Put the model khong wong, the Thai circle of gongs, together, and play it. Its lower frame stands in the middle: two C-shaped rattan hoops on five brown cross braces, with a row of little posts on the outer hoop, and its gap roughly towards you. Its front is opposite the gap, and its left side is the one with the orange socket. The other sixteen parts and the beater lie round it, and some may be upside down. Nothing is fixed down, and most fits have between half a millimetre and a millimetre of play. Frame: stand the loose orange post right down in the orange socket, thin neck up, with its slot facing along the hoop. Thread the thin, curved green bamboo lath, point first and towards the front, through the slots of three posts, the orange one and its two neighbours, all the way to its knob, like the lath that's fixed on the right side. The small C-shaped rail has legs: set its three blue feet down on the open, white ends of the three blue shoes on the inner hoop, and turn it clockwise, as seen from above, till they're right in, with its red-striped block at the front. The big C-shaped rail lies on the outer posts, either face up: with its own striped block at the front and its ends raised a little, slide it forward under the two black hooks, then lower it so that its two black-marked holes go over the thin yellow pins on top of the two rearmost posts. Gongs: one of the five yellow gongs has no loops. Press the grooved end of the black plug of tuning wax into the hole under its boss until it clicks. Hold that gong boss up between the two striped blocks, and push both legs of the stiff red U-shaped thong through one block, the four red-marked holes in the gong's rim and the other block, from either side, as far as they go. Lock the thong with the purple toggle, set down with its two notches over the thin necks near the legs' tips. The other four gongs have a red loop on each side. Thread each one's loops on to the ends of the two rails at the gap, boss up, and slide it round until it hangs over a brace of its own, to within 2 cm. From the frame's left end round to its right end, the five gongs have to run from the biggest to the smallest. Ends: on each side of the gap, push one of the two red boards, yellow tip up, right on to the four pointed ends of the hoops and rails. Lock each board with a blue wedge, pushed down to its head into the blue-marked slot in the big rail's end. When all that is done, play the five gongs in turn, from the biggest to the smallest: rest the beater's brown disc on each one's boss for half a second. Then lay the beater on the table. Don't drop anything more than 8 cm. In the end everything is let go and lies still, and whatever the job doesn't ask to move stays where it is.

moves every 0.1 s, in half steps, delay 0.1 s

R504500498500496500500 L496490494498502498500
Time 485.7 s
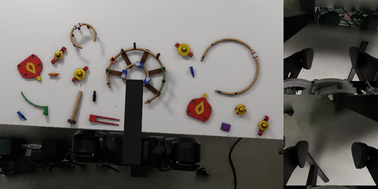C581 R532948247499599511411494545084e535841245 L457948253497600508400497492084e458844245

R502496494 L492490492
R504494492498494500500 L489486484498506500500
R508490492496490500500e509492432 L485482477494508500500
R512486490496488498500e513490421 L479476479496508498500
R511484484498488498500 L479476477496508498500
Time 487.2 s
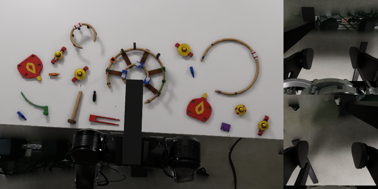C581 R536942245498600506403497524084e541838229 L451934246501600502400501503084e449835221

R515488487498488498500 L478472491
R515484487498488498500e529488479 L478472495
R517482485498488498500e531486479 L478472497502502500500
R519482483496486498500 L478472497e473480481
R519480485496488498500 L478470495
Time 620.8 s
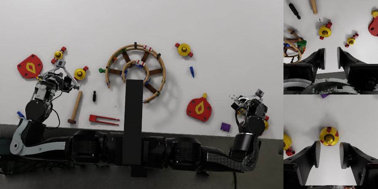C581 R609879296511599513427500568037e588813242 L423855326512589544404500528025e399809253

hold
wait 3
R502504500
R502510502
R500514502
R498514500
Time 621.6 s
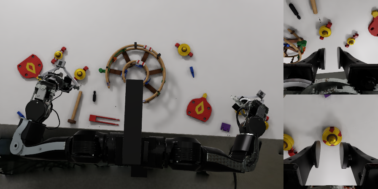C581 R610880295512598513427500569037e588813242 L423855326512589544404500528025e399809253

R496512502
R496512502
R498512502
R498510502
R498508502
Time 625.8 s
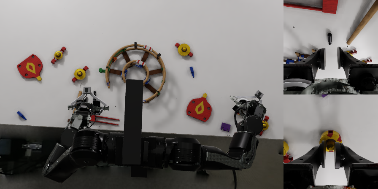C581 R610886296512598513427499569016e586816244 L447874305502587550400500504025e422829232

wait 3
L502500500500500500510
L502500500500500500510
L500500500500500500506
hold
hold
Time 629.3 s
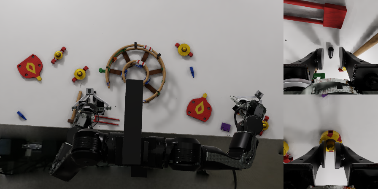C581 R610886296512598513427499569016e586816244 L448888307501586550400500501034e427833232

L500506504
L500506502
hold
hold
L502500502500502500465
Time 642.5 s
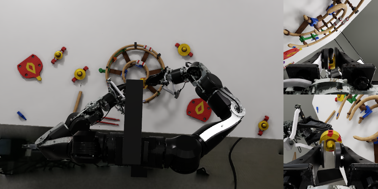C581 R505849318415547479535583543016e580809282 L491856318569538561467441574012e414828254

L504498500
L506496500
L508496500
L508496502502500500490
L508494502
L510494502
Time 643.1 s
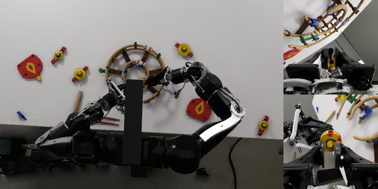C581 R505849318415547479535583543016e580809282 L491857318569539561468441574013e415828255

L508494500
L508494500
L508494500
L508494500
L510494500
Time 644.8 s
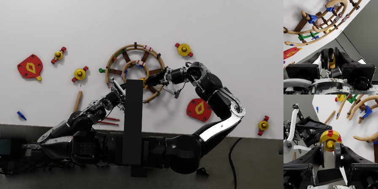C581 R505849318415547479535583543016e580809282 L494855318570539560469440574013e416829256

hold
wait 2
L504498500
L508496500
L510494500
L510494500
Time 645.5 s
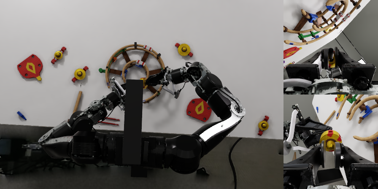C581 R505849318415547479535583543016e580809282 L495854318570539560469441574013e417830256

L508496500
L508496500
L508496502
L508496500
L510494500
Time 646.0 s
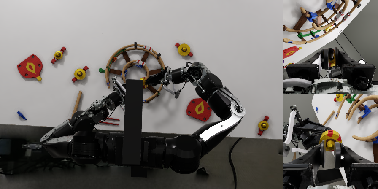C581 R505850319415548479536583543016e580809282 L496854319569540561469441574013e418831257

L510494500
L510492500
L510492500
L512490499
L514490499
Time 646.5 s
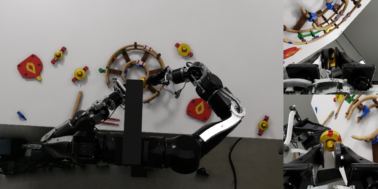C581 R506850319415548479537583543016e581809282 L496854319568541561469441574013e418831257

R496498498 L514488499
R496496498 L516488499
R496496498 L516486499
R496496498 L518486499502502494490
R496496498 L518486497502502494490
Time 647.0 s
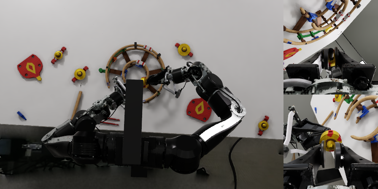C581 R506850320415549480537582543016e581808282 L497854319567542561469440574013e419831257

R494496498 L518488497502504494490
R494496496 L518488495502504494490
R494496496 L518488495502504494490
R494496496 L516488495502504494490
R492496496 L516488495502504492490
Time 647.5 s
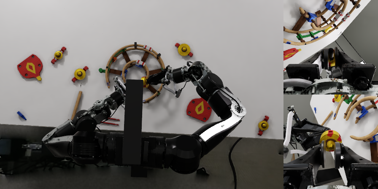C581 R506850320415549480538582543016e581808282 L497854319567542562469440574013e419832257

R492496496 L516488495502504492490
R492496496 L516488495502504492490
R492496496 L516488495502504494490
R494496496 L516488495502504494490
R494496496 L516488495502504492490
R492496496 L516488495502504492490
R492496496 L516488495502504492490
R492496496 L516488495502504494490
R492496496 L504494494500504494490
R492496496 L496498494500504492490
R492496496 L490500494500504494490
R494498498 L484504497
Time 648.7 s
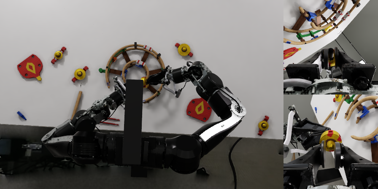C581 R506849319415548479536582543016e581808283 L496854319568540561469440574013e418831257

L482508499
L478512499
R504502504 L478512499
R506502504 L488512501
R508504504 L498510504
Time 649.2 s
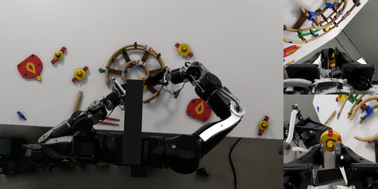C581 R504849318414547478535583543016e580809283 L495854318571538560469440574013e417830256

R508504504 L502508506
R506504504 L502506506
R504502502 L504502504
L504500502
L504500502
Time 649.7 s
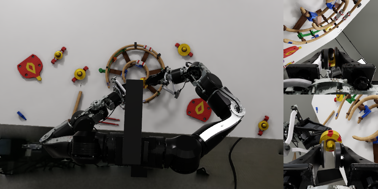C581 R505850319415548479536583543016e580809283 L496855319569539560469441574013e418831257

L504500502
L504500502
R498498498 L506498502
R496498498 L506496502
R496498498 L506496502
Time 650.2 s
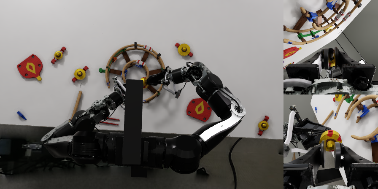C581 R506850319415549479537583542016e581808282 L497855319569540561469441574013e419831257

R494496496 L508494502
R496498496 L508494502
R494496496 L510494502
R494496496 L510494500
R494496496 L512492499
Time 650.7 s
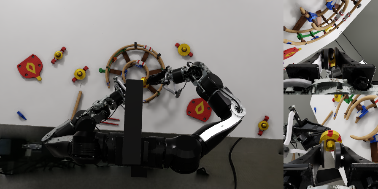C581 R506850320415549480538582543016e581808282 L497855319568541561469440574013e419832257

R492494496 L512492499
R492494496 L514492499
R492494496 L514490497
R492494496 L516490497
R490494496 L514490497502502494490
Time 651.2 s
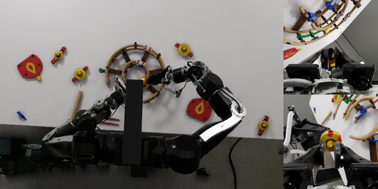C581 R507850320416550480538582543016e581808282 L497855319567542562469440574013e420832258

R490494494 L514490497502504494490
R490494494 L514490497502504494490
R490494494 L514490497502504494490
R490494494 L514490497502504494490
R490494494 L514490495502504494490
R490494494 L514490495502504494490
R490494494 L514490497502504494490
R490494494 L514490495502504494490
R490494494 L514490495502504494490
R490494494 L514490495502504494490
R490494494 L514490497502502494490
R488494495 L514490497500502492490
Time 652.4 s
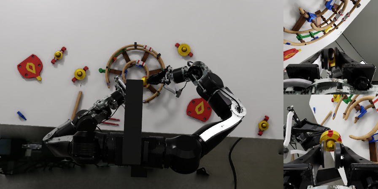C581 R507850320416550480538582543016e581808282 L498855320567541562470439573013e420832258

R488494495 L514490495500504492490
R488494495 L502496496500504494490
R488494495 L492500494500502494490
R488494495 L486502495
R492496496 L482508497
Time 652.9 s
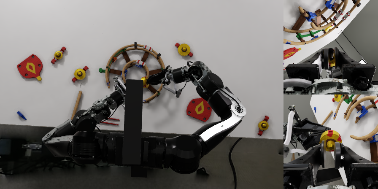C581 R506850319415549479537582543016e581808283 L497854319569539561469440574013e419831257

R496498498 L478512499
L476512499
L478514499
R504502504 L486506499
R506502504 L492496496
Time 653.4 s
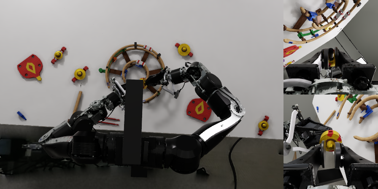C581 R504849318415547478535583543016e580809283 L495854318571537560468441574013e417830256

R506502504 L496496498
R506504504 L500496500
R506504504 L502498500
R506504504 L504498500
R506504504 L506496502
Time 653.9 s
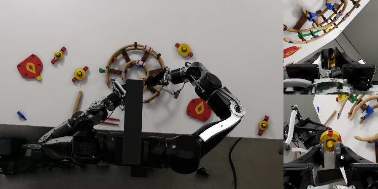C581 R505849318414547478535583543016e580809283 L495854318568540561468441574013e417830256

R504502502 L506496502
L506494502
L508494500
L508492500
L508490500
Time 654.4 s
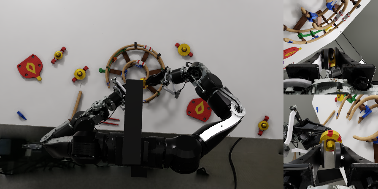C581 R505849319415548479536583543016e581809282 L496854318568541561469441574013e418831256

L508490500
L510490500
L512488499504504496490
L512488499504504496490
L514488499502502494490
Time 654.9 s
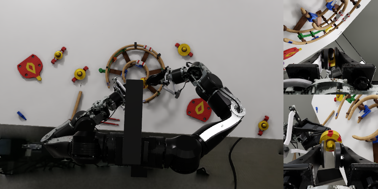C581 R505850319415548479536583543016e581809282 L496854318567541561469440574013e419831257

L514486499502502494490
L514488499
L508490500
L506492500
L506494500
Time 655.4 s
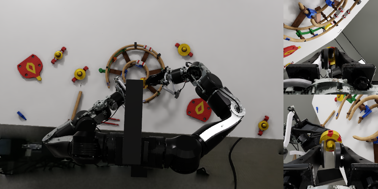C581 R505849319415548479536583543016e580809282 L498853319568540561469440574013e420832257

L504494500
L504494500
L504494500
L504494498
L504494498
L504494500
L504496498
L504496498
L504496498
L504496498
L504496498
L504498498
L502498498
L502498498
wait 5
L502498500500502500514
L502498500500502500512
L500500502500500500509
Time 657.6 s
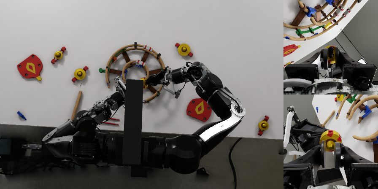C581 R505849319415548479536583543016e581809282 L500851318571537560469441574023e420832257

L490512506498494506500
L490512506498496506500
L490510506498496506500
L478512503500496506500
L468512497
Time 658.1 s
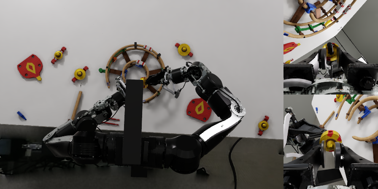C581 R505849319415548479536583543016e580809283 L500851318570538560469440574023e419832257

L464512496
L462516496498496504500
L464514498498496504500
L464516498498496506500
L466514499498496506500
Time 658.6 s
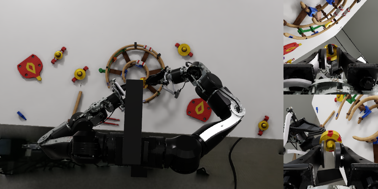C581 R505849319415548479536583543016e580809283 L495852316571537560469440574023e416829255

L472512499498496506500
L478498501498496504527
L482484503498496504527
L484476505500496506515
L484476505500498506500
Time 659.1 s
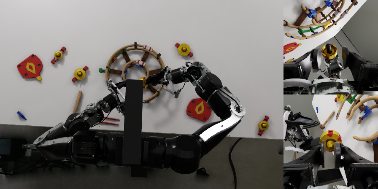C581 R505849319415548479536583543016e580809283 L492849315570537560468441574049e413826254

L484476505
L484488507500496506500
L486500507500496506500
L488506504
L488506504
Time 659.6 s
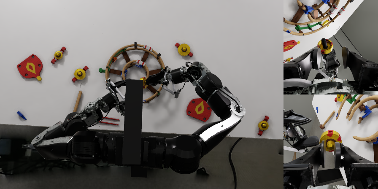C581 R505849319415548479536583543016e580809283 L492845315570537560468441574049e412825255

L488506504
L488506504
L492506502
L496504502
L498504502
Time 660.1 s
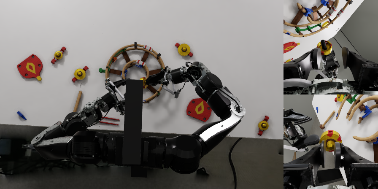C581 R505849319415548479536583543016e580809283 L491845316569539561468440574049e411825255

hold
hold
L500506498500502500500e498498500
L504520490496510502500e496496504
L505544478490520504500e490490510
L502566464484528509500e487484517
